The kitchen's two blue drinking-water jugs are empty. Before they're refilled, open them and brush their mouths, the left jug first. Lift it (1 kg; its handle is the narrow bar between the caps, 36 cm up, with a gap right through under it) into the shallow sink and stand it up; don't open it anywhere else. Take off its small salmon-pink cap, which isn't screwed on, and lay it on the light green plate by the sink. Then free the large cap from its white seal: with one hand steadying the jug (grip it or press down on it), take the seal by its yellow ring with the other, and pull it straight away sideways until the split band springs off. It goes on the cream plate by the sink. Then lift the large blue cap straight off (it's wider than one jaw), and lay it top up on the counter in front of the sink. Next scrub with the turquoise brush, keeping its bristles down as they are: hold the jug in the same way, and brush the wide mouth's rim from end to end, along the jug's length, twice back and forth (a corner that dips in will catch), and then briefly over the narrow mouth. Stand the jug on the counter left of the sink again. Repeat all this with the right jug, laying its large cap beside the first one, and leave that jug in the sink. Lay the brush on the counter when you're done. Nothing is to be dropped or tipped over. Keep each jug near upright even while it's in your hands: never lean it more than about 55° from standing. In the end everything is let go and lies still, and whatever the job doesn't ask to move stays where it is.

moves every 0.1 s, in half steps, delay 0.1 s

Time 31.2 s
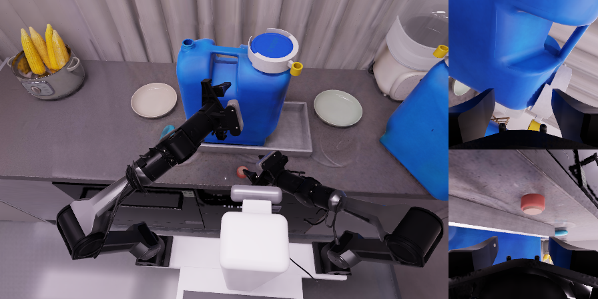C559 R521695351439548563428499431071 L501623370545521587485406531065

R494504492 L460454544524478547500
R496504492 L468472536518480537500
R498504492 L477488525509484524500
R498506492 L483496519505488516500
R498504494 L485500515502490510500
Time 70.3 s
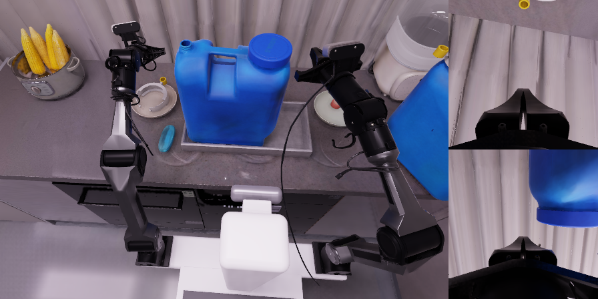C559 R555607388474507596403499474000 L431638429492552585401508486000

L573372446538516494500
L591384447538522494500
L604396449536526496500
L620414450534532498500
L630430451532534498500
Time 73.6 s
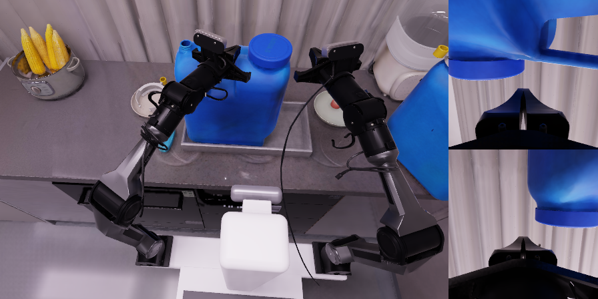C559 R554607388473507596404499473000 L508609391556509582417500556000

R480522545 L508508534
R480522549 L516516543
R478518541 L518512537
R476512533502496502500 L517504529
R473504519502494502500 L519494515504500496500
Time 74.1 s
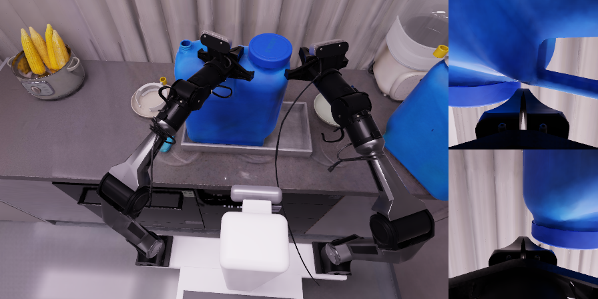C559 R550612396471508595404499471000 L511614398555510583417500555000

R470498509504494502500 L520486503504502496500
R470496499502494504500 L524482493504504496500
R472494497502494504500 L523484487504506496500
R478494495502494502500 L519484487502506496500
R476496495502494502500 L521484485502506496500
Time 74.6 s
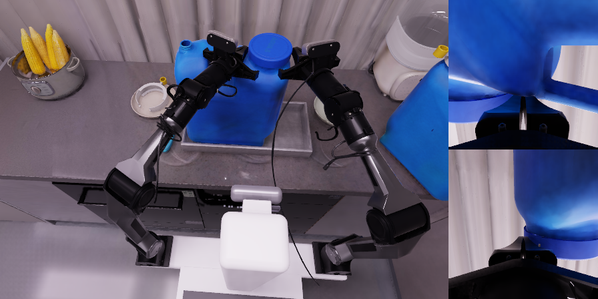C559 R546614397469508595405499469000 L514615400555510583417499556000

R476496495502494500500 L519484485502506494500
R478496495502494502500 L519486483502506494500
R476492495502494502500 L519480483502506494500
R476488495502494502500 L519476483502506494500
R478476495502494502500 L519466481502506494500
R478472495500494502500 L517456481500506494500
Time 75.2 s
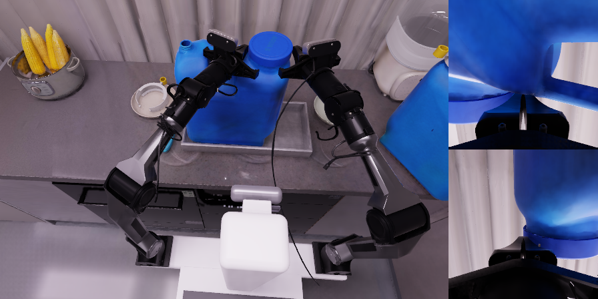C559 R546611397469506595405499469000 L514613401555508583417499556000

R478468493500494502500 L517452479498506494500
R478466493498494504500 L517450479498506492500
R478470495496494504500 L517456479496506492500
R478476495496494502500 L517462481496506494500
R478486497494494502500 L517474481496506496500
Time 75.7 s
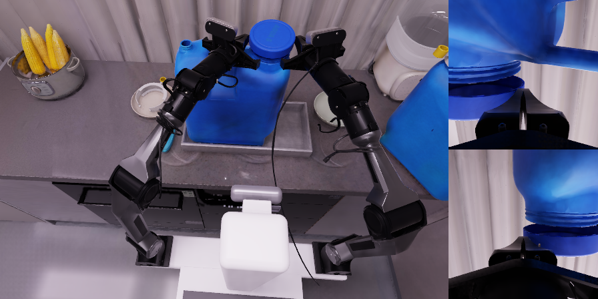C559 R546604397469504595405499469000 L514606401555507583417500556000

R478496497494494502500 L517484481494506496500
R478504497494494502500 L519490481494506496500
R478506497494494502500 L519494481496506496500
R478506497496494502500 L519494481496506496500
R478508497496494502500 L519494481498506496500
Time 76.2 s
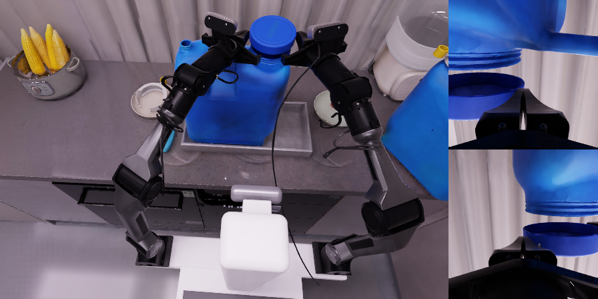C559 R546602397469505595405499469000 L514604401555508583417502555000

R480508497496494502500 L519494481498506496500
R480506497496494502500 L517494483498506498500
R482506497498496502500 L517494483500506498500
R482506497 L517496483500506498500
R484506499 L519498485500506498500
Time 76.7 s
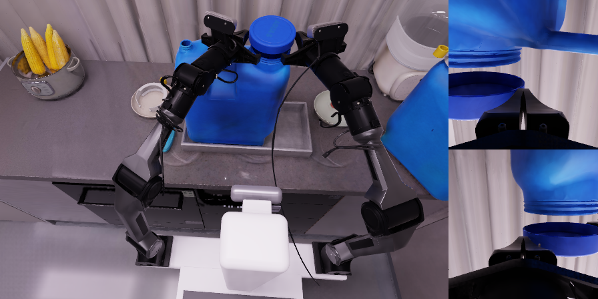C559 R546602397469506595405498469000 L514604401555508583417503555000

R484506499 L519498485500506498500
R484506499 L519496483500506498500
R484506499 L519496485500506498500
R484506499 L519496485500506498500
R484506499 L519498483500506498500
R484508499 L519496483500506498500
R484506499 L519496485500506498500
R484508493 L519500479498506498500
R483510487498494500500 L519502475498506498500
R483512475496494500500 L518504461496508498500
R484512463496492500500 L519506449496510498500
R483510445496490500500 L519506435494512498500
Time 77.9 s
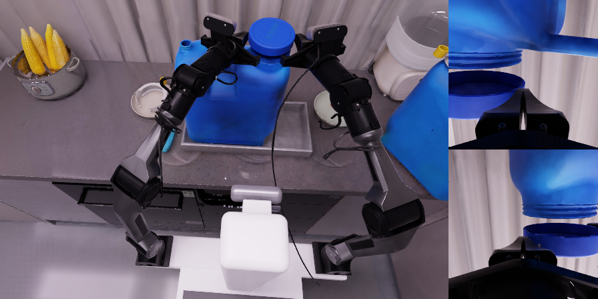C559 R545603396468507595405497468000 L513604399555509583417503555000

R483510435494490500500 L518506425494514496500
R482514421492488500500 L518508415492516496500
R482518413490486502500 L517512407492518494500
R486528411490486502500 L523522403488518495500
R488540415488488503500 L525530405486520493500
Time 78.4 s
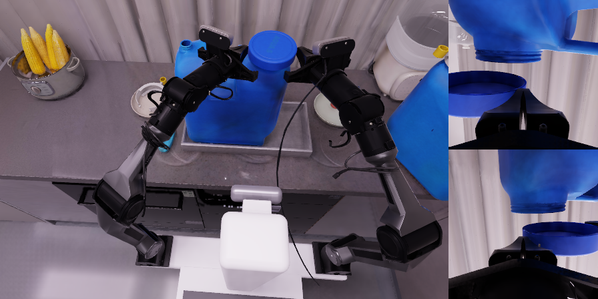C559 R545603379462509592407496463000 L513605382561512578421505561000

R492554420486488503500 L530544412486520493500
R494566428484490503500 L532558418484518495500
R501584440484492501500 L539576430484518495500
R503596448484494501500 L541586438482516495500
R508610462486496499500 L544600452484516497500
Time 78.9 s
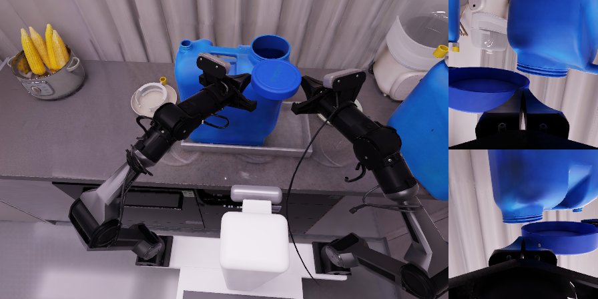C559 R547613361458514590409491459000 L515614364570517570428514568000

R509614472486498499500 L544604462484514495500
R511620483488500499500 L545610472488512495500
R512622491490502499500 L545612478488510495500
R510626501492502498500 L541616484490508495500
R508628506492504498500 L539616488492508494500
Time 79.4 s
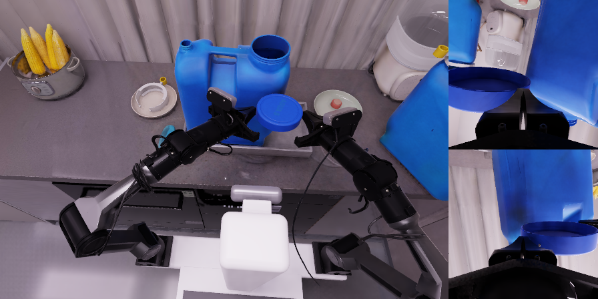C559 R551635354458520589409489460000 L520636358574523564432521571000

R506628510494502498500 L536616490494506494500
R504628510494502500500 L534614492494506494500
R502628510 L532614496496504496500
R500628508496500498500 L530614497
R498624506496500498500 L528610495502500498500
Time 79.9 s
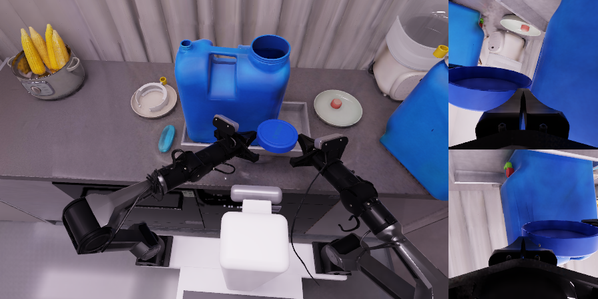C559 R553657354460523589408486463000 L522659357574527562433526570000

R494620506496498498500 L524606495502494498500
R492614504496496498500 L520604497504486502500
R488612505494496500500 L518602499504482506500
R488606505494496498500 L516594499506478508500
R488602505494496498500 L516588497506478510500
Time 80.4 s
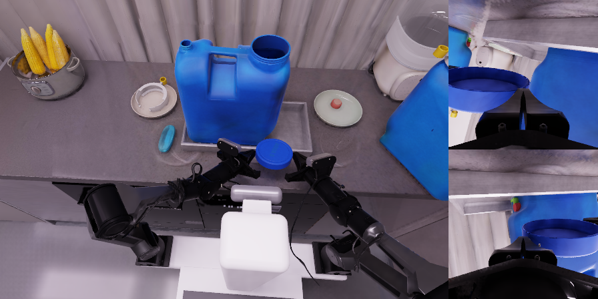C559 R555682353462527588408484465000 L523684356567531567426528561000

R488592503494496498500 L516580495507480512500
R490586500494496498500 L518574493505482512500
R490576500494496498500 L518564493504488510500
R492570500494496498500 L518558495502494508500
R494556500 L518544497
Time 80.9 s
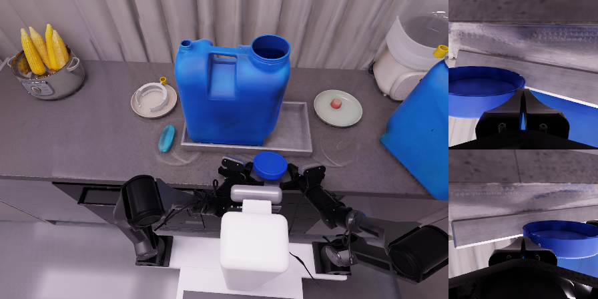C559 R554702353463534586407482467000 L522703355550536579413522545000

R496544500498496500500 L518536499502504502500
R496532500 L516524501502504500500
R496526498498496500500 L516518501
R496520496 L516512499502506502500
R496518496 L516508499502508502500
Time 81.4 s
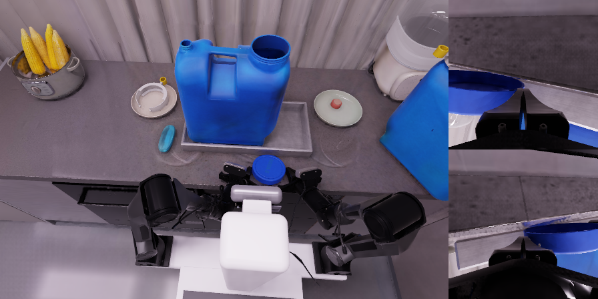C559 R554709354463536586407481468000 L522710355547537580412521542000

R496512496 L516502499502508502500
R496508496 L516498499502508500500
R498504496 L512498501502508500500
R502504496 L510498501502506500500
R510502498500498498500 L502496504502506502500
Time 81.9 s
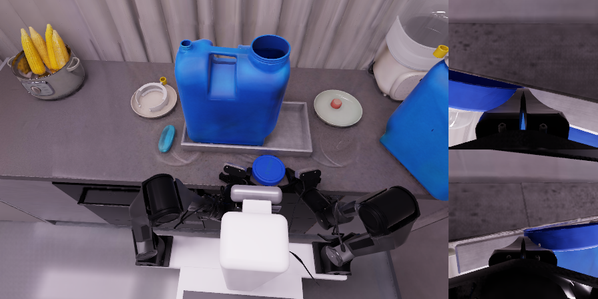C559 R555710354463536586407481468000 L522711355547538580412521542000

R516500497500502496500 L494494506504506504500
R522488497502504496500 L486484507504506502500
R528480497502506494500 L480474507502506502500
R530480497500506494500 L478472509
R528488497498506494500 L476480509500504504500
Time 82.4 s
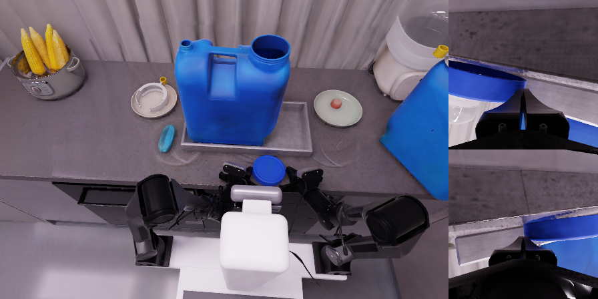C559 R556705354463533587407482468000 L522706354550535579413523544000

R524498499496506494500 L478494509500504506500
R518504501496504494500 L482504509500502508500
R514506503498504494500 L486510509500502508500
R514506505498504496500 L486512509498502508500
R514506505 L486512509498502508500
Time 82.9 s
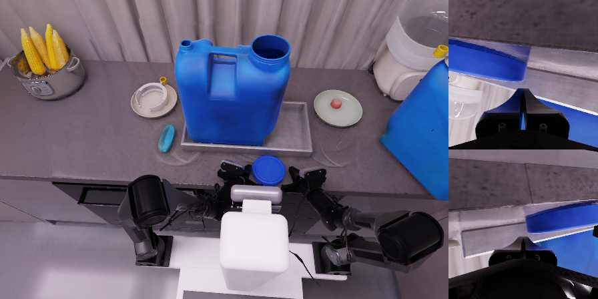C559 R557704353464535587407482469000 L521704354550535579414523545000

R514506505 L486512509498502508500
R510506503 L490508506500502506500
R506506502 L494504502
R502504500
hold
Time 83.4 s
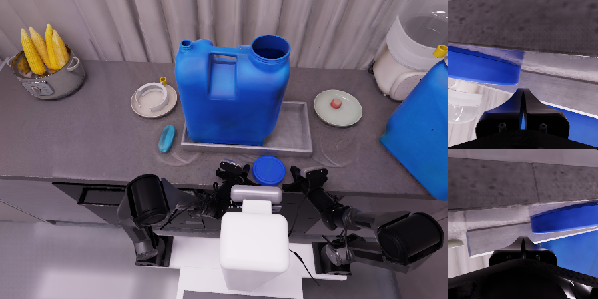C559 R559704354466535587406483471000 L520705355550537579413520546000

hold
hold
R500496500 L498494502
R498490502 L496488504
R490476506502494496500 L484478509502500502540
R481460511506490492500 L475470513502500502540
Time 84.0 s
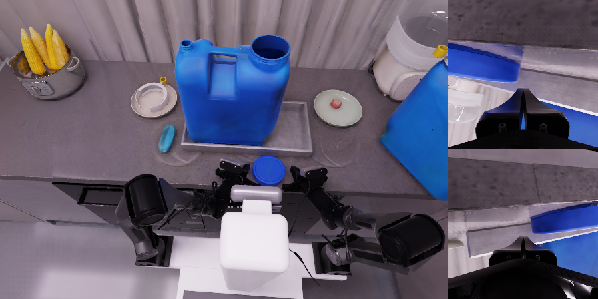C559 R558704354466536587406483470000 L519704355550537578414520546005

R465442516513482483500 L451464520504498502540
R455430518517476475500 L433462525506498502540
R439414517524466463500 L406462533508494504527
R427404518530458452500 L388464536510492505512
R415398516537452440500 L368472537512488507500
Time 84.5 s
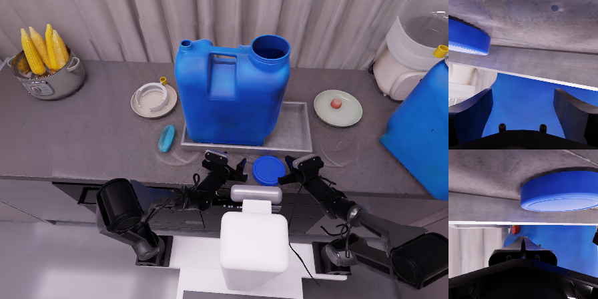C559 R550692358458534585411502455000 L505695361548533581412518544070

R409398515543450432500 L356482535512486509500
R406400509546450426500 L351488533510480507500
R408402507550452423500 L351492533510476507500
R410406502550458421500 L356494537508472508500
R414410502552462421500 L360496541506470508500
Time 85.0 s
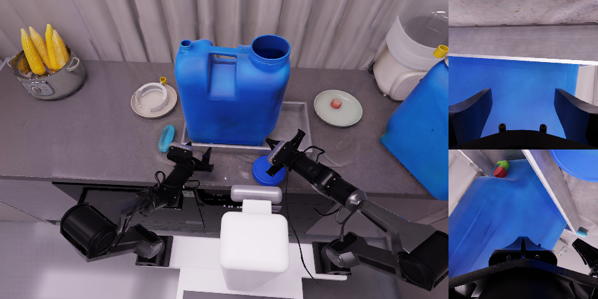C559 R531671362444532577446556437000 L474691368534528590406507533071

R420408502554468421500 L372498542504472506500
R424408502558472419500 L382498540504472504500
R430408503558480417500 L402498537502476502500
R436406505560486419500 L416496536502480500500
R447408513562496417500 L438496535502484496500
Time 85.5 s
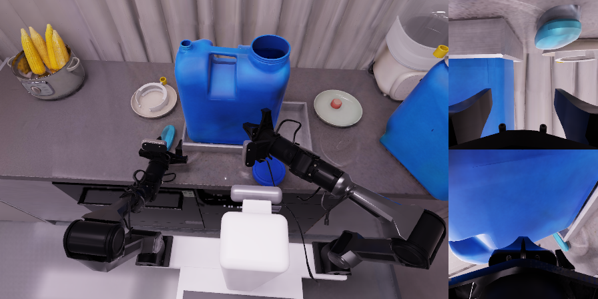C559 R511651364444534576509593465000 L447690375513527595401498514071

R455408516564504417500 L456494534504488494500
R469414524562514415500 L475494527504492492500
R483418529562522415500 L487492521504494492500
R499426528556530421500 L493492518504494492500
R511428525554534427500 L493492516504494492500
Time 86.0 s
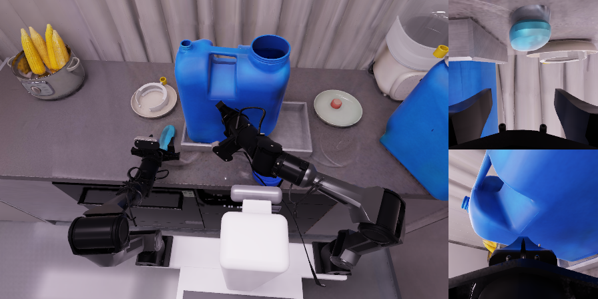C559 R497639368459529586556583499000 L442690377510527596401497511071

R525436521545536440500 L495492516504496492500
R533438516539534448500 L495492516504496492500
R543444512532532462500 L495494514504496492500
R546446508527528473500 L494496508502496494500
R550448501521524485500 L496498504
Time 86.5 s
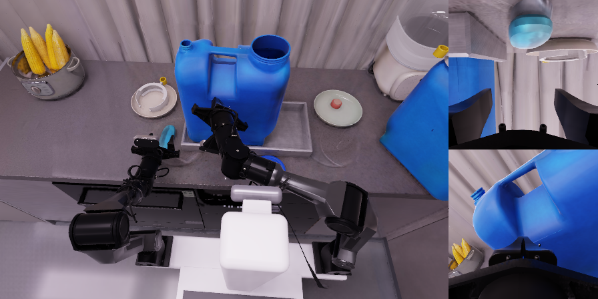C559 R492636372477521595583556507000 L442690379510526596400500510071

R552448497518520491500
R552448495516518497500
R552446495514516499500
R552448495514516499500
R552448495514516499500
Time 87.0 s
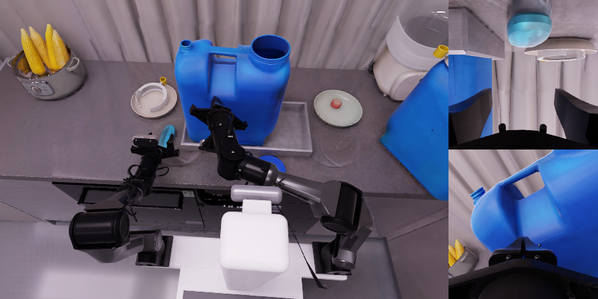C559 R492635373480519596585552507000 L442690379509525596400501509071

R546452496512514499500
R538464496508512500500
R522480499504508500500
R510494500
hold
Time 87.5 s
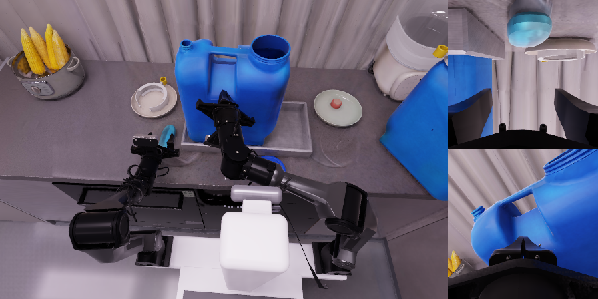C559 R499629372487514598586551504000 L442690379509525596400501509071

hold
R496502500
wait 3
R496502506 L500504502
R497502510 L500506506
R495502520 L503514512
R494506530 L503516518
R488510543 L505520524504502502500
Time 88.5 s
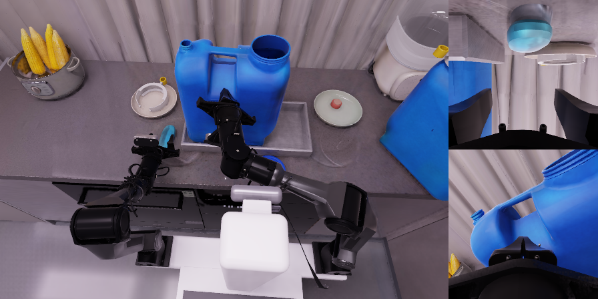C559 R499628373488513598586551504000 L442692380509527596400502508071

R486512549 L505524526504504502500
R485518555 L507530526506504502500
R485522557 L507534524506502502500
R487526553498496500500 L505534520506502504500
R488528547 L503530516506502504500
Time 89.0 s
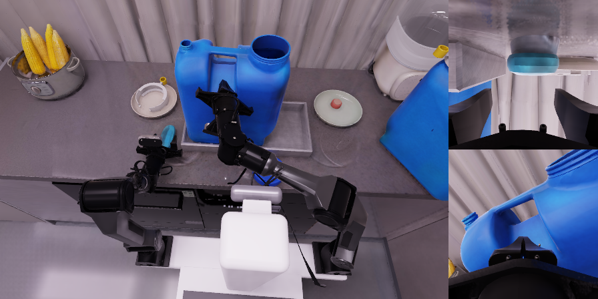C559 R498630383489513599586550503000 L443700385510528596401502510071

R490530537 L502524510506502502500
R491530528 L502518506506502502500
R493530518 L500510502506500502500
R495532512 L498504500506500502500
R496530508 L498500498
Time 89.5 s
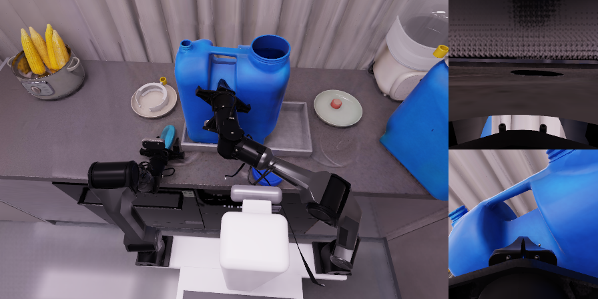C559 R497635389488513598586550504000 L443707387511527596401502511071

R498528506 L500498496
R498530506 L498496496
R498532506 L498494494
R500532506494500500500 L498494494
R500532506494500498500 L498492494
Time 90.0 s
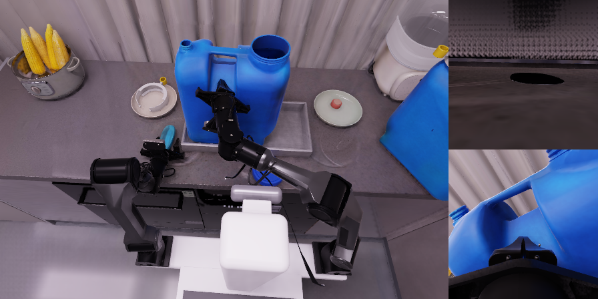C559 R496635389487510599586551506000 L443708387511526596401503511071

R500532506494500498500 L498492494502500504460
R500532506492500498500 L500494494502500502460
R500532506492500498500 L500494496502500502460
R500530506492500498500 L500492496502500500460
R500530506492500498500 L500492498502500500462
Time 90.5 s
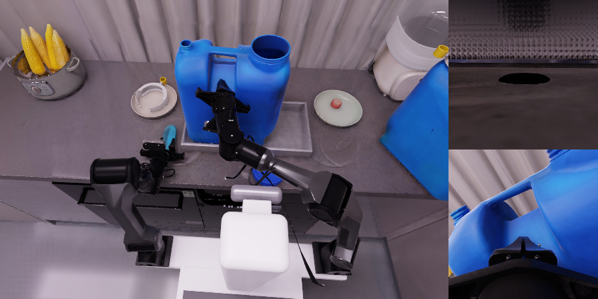C559 R496635389486509599586551507000 L443708386511527596401501511039

R500528506494502498500 L500494500502500500462
R500526504494502498500 L500496502502500500462
R500524504494502498500 L500490502
R498526504 L500484502
R498524504 L500476504
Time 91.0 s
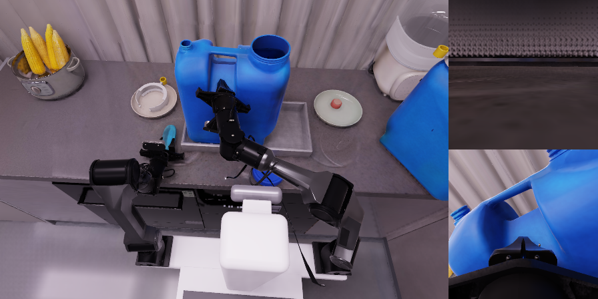C559 R496635389486510599586551507000 L443706386511524596401501511038

R498524504 L500474504
R498524504 L502470504
R498524504 L502466506
R498524504 L504464506
R498524504 L504464506
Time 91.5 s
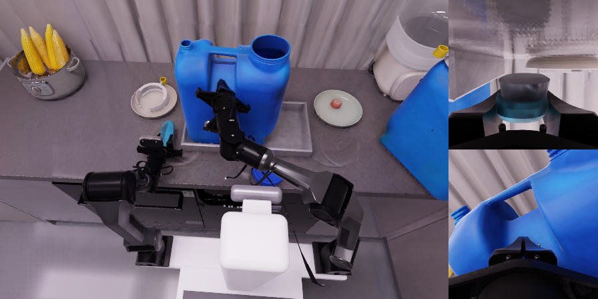C559 R496635389486510599586551507000 L442699386510524597400500510038

R498524504 L504472504
R498524504 L504480504
R498524504 L504492504
R498524504 L504498506
R498524504 L502502508
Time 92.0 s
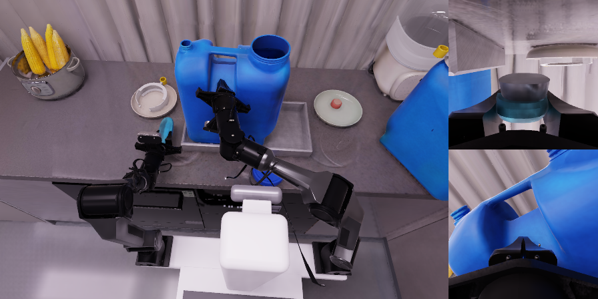C559 R496635389486510599586551507000 L443695386510524596401500510038

R498524504 L502502508
R498524504 L502500508
R498524504 L502502508
R498524504 L502502506
R498524504 L502504504
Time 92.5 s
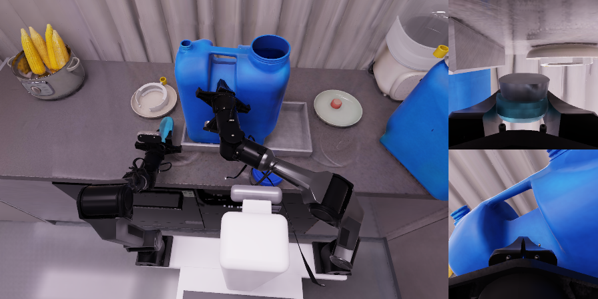C559 R496635389486510599586551507000 L443694386510525596401501510038

R498524504 L502504502
R498524504 L502504500
R498524504 L502504500
R498524504
R498524504
R498524504
R498524504
R498524504
R498524504
R498526504 L498488504
R498526504 L496476508504498502490
